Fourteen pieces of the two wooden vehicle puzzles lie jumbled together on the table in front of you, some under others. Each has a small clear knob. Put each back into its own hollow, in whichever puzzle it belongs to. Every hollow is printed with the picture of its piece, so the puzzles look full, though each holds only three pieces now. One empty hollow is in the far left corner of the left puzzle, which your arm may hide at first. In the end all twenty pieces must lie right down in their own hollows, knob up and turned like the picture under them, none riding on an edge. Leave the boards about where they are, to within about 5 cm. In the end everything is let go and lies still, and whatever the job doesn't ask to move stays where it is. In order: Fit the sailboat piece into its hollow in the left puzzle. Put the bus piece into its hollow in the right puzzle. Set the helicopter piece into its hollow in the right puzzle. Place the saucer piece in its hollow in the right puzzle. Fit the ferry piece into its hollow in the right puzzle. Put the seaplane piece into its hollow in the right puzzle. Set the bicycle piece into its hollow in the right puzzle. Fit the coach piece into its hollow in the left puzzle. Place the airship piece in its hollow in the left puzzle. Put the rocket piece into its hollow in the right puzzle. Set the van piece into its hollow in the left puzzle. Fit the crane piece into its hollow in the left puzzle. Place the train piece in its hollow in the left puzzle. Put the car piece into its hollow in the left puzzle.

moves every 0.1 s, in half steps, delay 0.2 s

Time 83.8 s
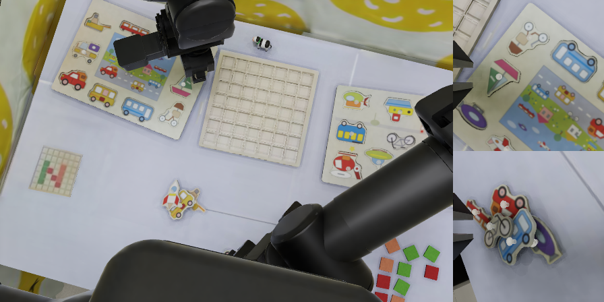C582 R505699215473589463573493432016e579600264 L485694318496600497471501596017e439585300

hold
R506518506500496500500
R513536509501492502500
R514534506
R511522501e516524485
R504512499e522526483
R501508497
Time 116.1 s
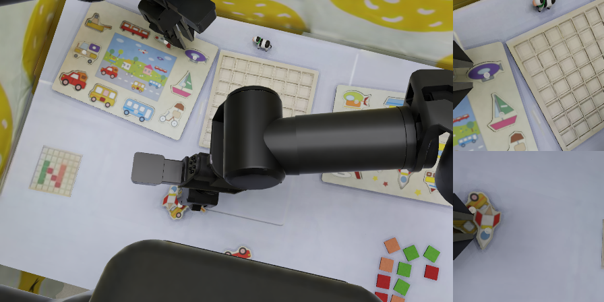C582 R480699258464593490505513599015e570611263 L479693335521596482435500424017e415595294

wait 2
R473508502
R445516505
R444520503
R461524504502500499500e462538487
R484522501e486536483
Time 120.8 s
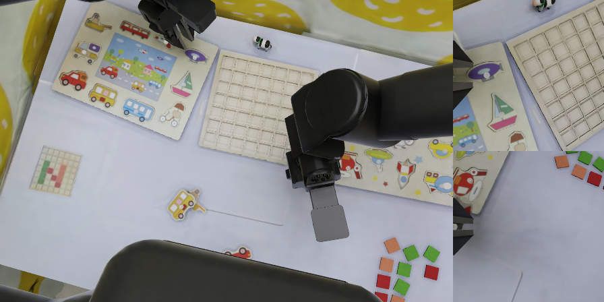C582 R546690263524596484407519470007e581570265 L479693335521596482435500424017e415595294

R585506511477440488494e501536504
R577512505474442491494
R579514505472442490494
R581514504469442489494e503550501
R583518504467444489494e513556496
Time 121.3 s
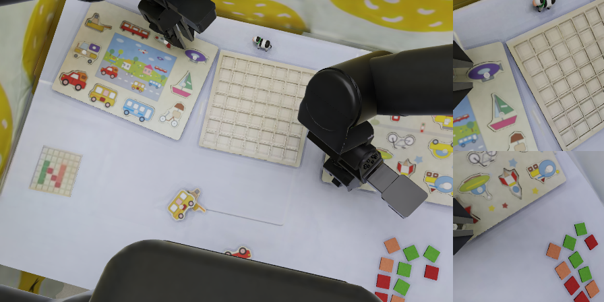C582 R567691265541590483436515425007e579575266 L479693335521596482435500424017e415595294

R580524500466450492494
R577528499469456493494
R576532495469460493494
R565532493477474494494
R551528497488484495494
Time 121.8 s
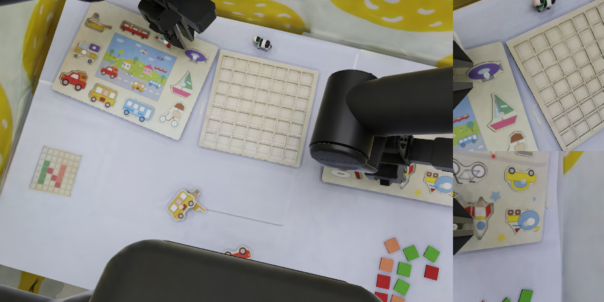C582 R589697268556581483479494402007e579584266 L479693335521596482435500424017e415595294

R527516500495494497494
R508506498
hold
Re508504498
Re508504498
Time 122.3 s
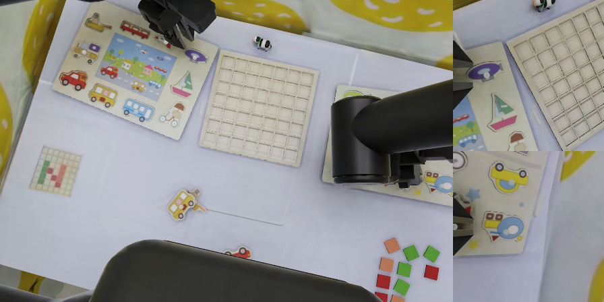C582 R597701267560578482488486402007e578585267 L479693335521596482435500424017e415595294

hold
hold
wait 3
R497504499
R496508499499502503494
R499510503
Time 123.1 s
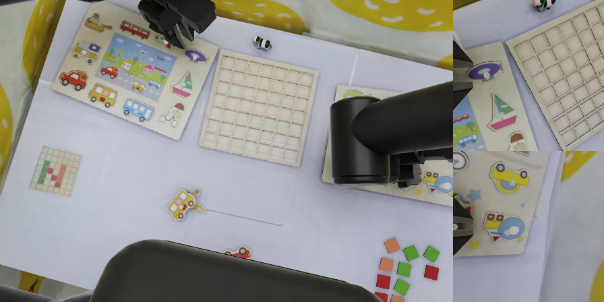C582 R597701267560578482488486402007e579586266 L479693335521596482435500424017e415595294

R502508506e511512495
R502506506502500499494e515514493
R499506503504500499494
R499506503510500497494
R499506498516500497494
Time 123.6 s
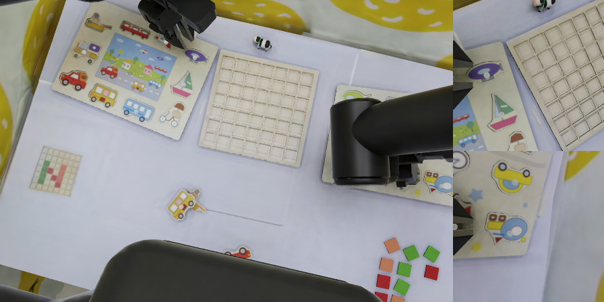C582 R597703268560578482488487402007e581589265 L479693335521596482435500424017e415595294

R499508496516502497494
R496508495515502495494
R495506497508500498494
R496504495e495498504
Re494492506
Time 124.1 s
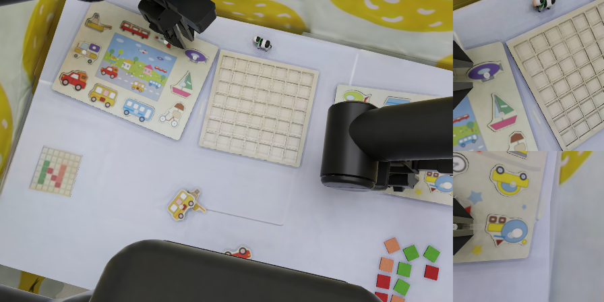C582 R597704267563577492488499401007e584594263 L479693335521596482435500424017e415595294

hold
hold
hold
R499502503500500500514 L501486477503506501500
R498500501500500500511 L504472451503512503500
R500494500502500499508 L511466413504530505500
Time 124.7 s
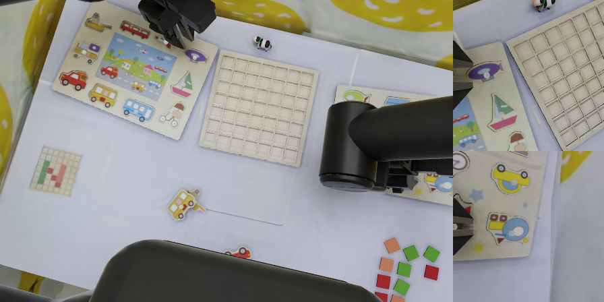C582 R597704267562578491488499401008e583593263 L479692334521596482435500424017e414593294

R500488500 L516470388505542509500
R501476502e491466511 L517478378504550507500
R501466504e489452512 L513484381504554505500
R493454511 L508492382503558503500e491498497
R480450508 L508496384503560501500e497506499
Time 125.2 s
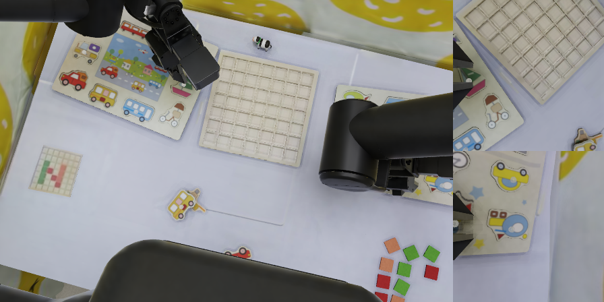C582 R596700267562578491487499401016e582590264 L482686309509598482412499452017e409587293

R468460510 L509502388499560498500
R466470511e471468513 L506504389499562496500
R479484507e473472513 L501510395498564492500
R497490511 L499512402499564490500
R505496503 L496522407500564487500
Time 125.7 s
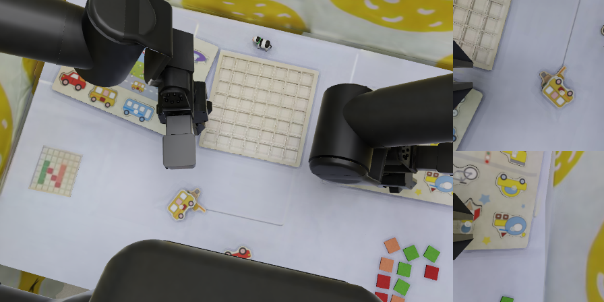C582 R590692268562578492487499401016e579583266 L483686282502598481400503506017e410587293

L496526405500566485500
L492538413498558486500e518532503
L492546419498550486500e517540501
L493546435498532492500
Re492490502 L495542449497518497500
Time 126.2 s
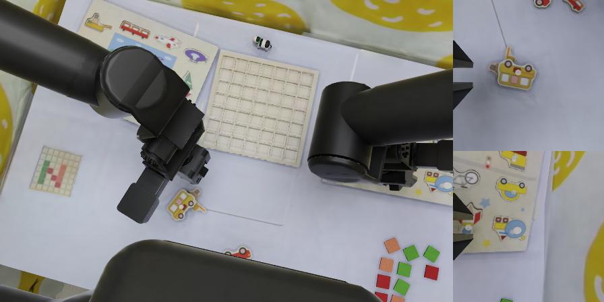C582 R590692268563578492488500401016e578582267 L483693262506598482418515555017e415591295

Re492492502 L498526473497506499500
L496512489
L499504496
L499502496
hold
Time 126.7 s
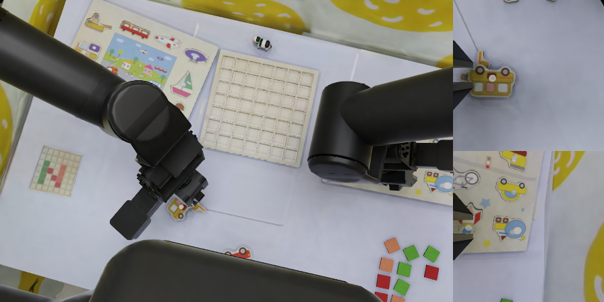C582 R590692268562578492488500401016e577581267 L482698256506598480423517561017e416596294

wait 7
L484508482
L470516465499500498500
L467520460
L477522472
L491520486
L498516494
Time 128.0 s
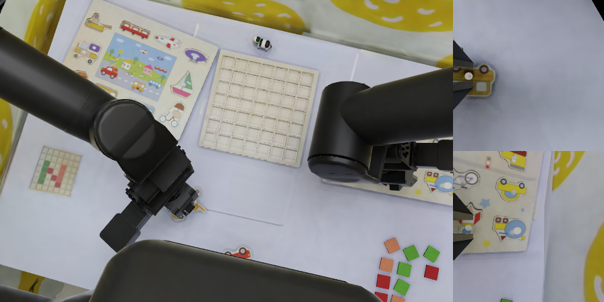C582 R590692268563578492488500401016e577581267 L477702250506598480423517561017e414599293

L503512503
L501508504
L501504502499500498483
L501502502499500498483
L499500503500500500491
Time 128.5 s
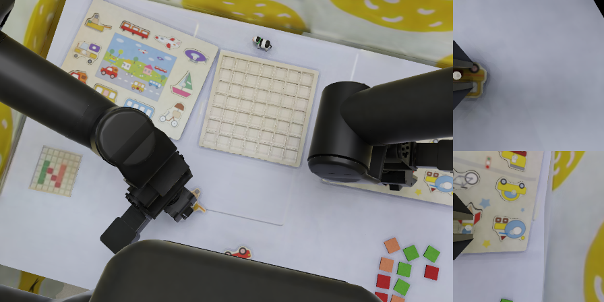C582 R590692268563578492488500401016e577581267 L477705249507598480423518561010e414600292

L499500503500500500494
L499500503500500500494
L499500503500500500494
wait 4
L499482503
L499462503
L489450518502506499494
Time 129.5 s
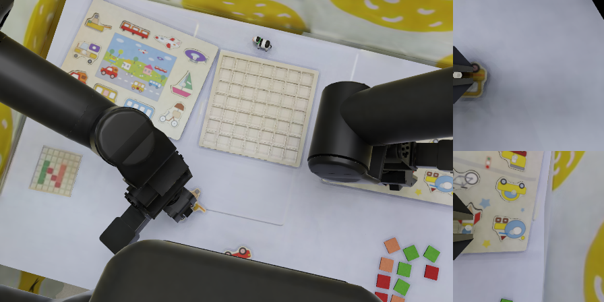C582 R590692268563578492488500401016e577581267 L477704250507598479423518561007e413598292

L480450536502514499494
L460456567504532501494
L443460585507546502494
L438472603510552505494
L438480599508556506494
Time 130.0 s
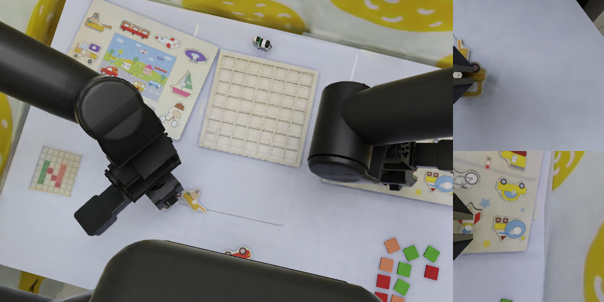C582 R590692268563578492488500401016e577581267 L468693260502598480438517577007e410588293

L437488595508558506494
L439494592507558508494
L440500590505556509494
L442504589505556509494e497492499
L437512587503556510494e497492499
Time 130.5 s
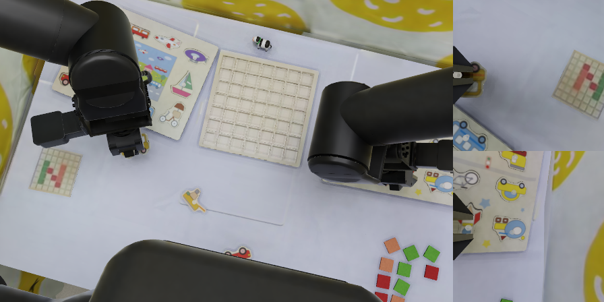C582 R590692268563578492488500401016e577581267 L451691283487598488485510598007e412578294

L437520580499554511494
L436532572500546513494
L439540567500538513494
L454540548499524509494
L468538531500512506494
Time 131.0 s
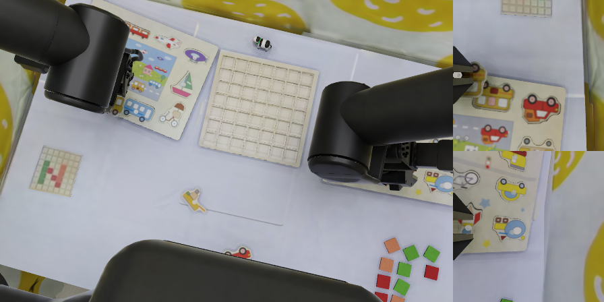C582 R590692268563578492488500401016e577581267 L438696303476597497525509596007e414575295

L485524511
L495512497
L503504497
L503502497
L503500497
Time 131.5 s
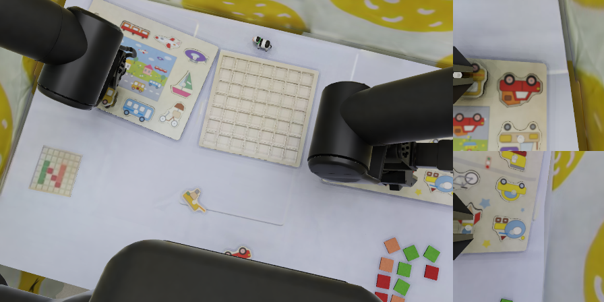C582 R590692268563578492488500401016e577581267 L432702309472596499533510594007e416577296

L503500497
L503502497
L503502497
L503500497
L503500497
L503502497
L503502497
L503500497
L505504494
L505510494
L503512495
L504510499
L504506501
L503504503502500499494
L503506501509500501494
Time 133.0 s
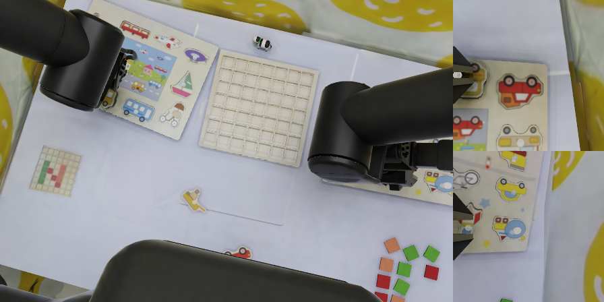C582 R590692268563578492488500401016e577581267 L432704309472596499533510594007e417578296

L503506497514500504494
L507508489513502507494
L509508489513502507494
L509506489507502502494
L507504489
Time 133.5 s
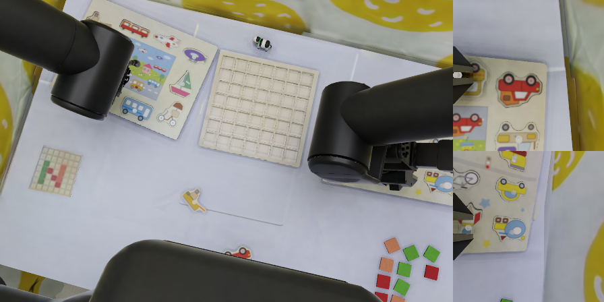C582 R590692268563578492488500401016e577581267 L431705310468594511532500595007e418581297

L506504492
L505504494
L505504494
L505502494
L505502494
L503502497
L503502497
L503502497
L503502497
L503500497
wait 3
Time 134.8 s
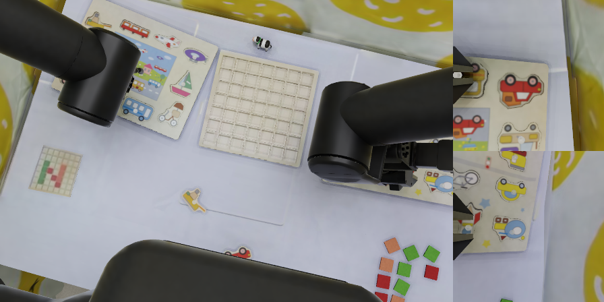C582 R590692268563578492488500401016e577581267 L432705309468594511533500594007e419583297

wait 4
L502500499500500500514
L500500500500500500511
L500494500500500500509
L498488501
L499476503
L495466504
L506456500
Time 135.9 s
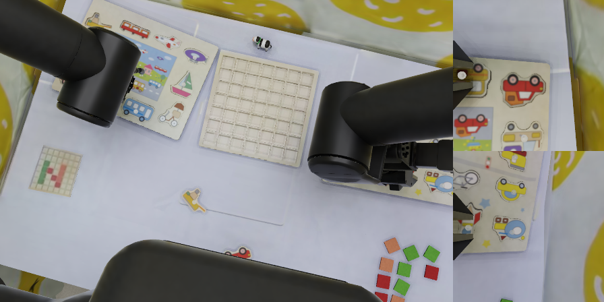C582 R590692268563578492488500401016e577581267 L433703308469594510533500594017e418581297

L516452497
L528460496
L532468494
L522484497
L509494503
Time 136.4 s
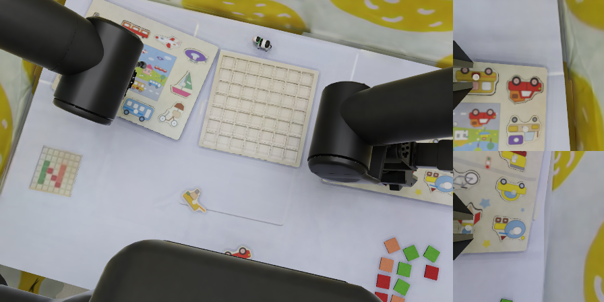C582 R590692268563578492488500401016e577581267 L437694306468594510532501595017e418576296

L499498504
L497500503
L497500503
L497498503
L497498503
L499500503
L497500503
L497500503
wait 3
L516486485501494497500
L535470464504488492500
L572470434505474482500
L591476415506462473500e489540497
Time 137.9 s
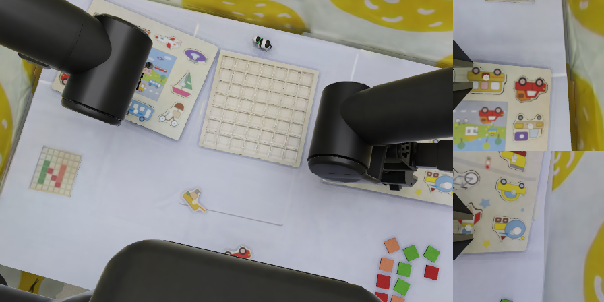C582 R590692268563578492488500401016e577581267 L441690303469595511528498596017e418577296

L599488408505456469500e496532499
L597494413505452469500
L590506413501452470500
L587512408497452471500
L584522405496454472500
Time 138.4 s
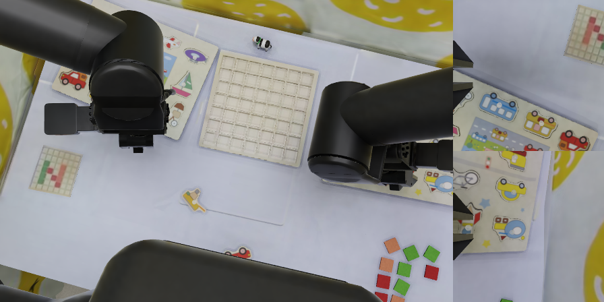C582 R590692268563578492488500401016e577581267 L465687282491599509488490599017e416586296

L586528404494456473500
L575540410491462478500
L566550417490468482500
L546550440495482489500
L529546458496492495500
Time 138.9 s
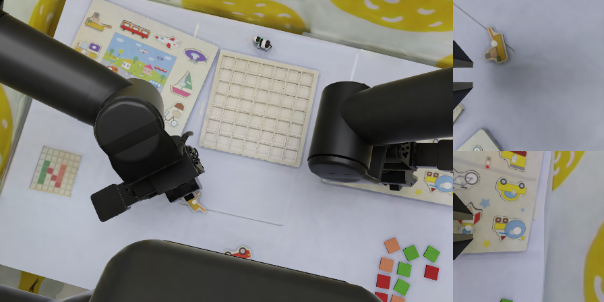C582 R590692268563578492488500401016e577581267 L484694263509599506453499589017e416598294

L513528481
L501512491
hold
hold
hold
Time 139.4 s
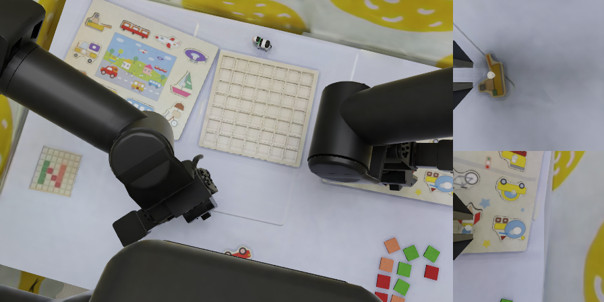C582 R590692268563578492488500401016e577581267 L489701256513599504448503585017e419608292

L488520489503498501500
L475538480503498503500
L477536480
L489522493
L498512501
L499508498
L499504498500500500483
